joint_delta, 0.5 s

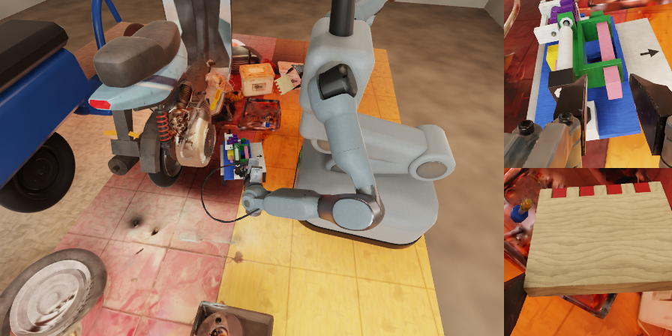R joints 5 -38 -101 115 12 12 7, 187 -518 297, 69 0 -73, 59 -58 56, 98. L joints 99 -40 -28 -105 -14 -21 46, 266 149 259, 32 -85 -41, -95 -27 -18, 28. Camera 63 880 1126, 16 -63 -76, -97 -25 0

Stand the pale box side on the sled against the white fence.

R384588784726381224264459 L500500500500500500500501
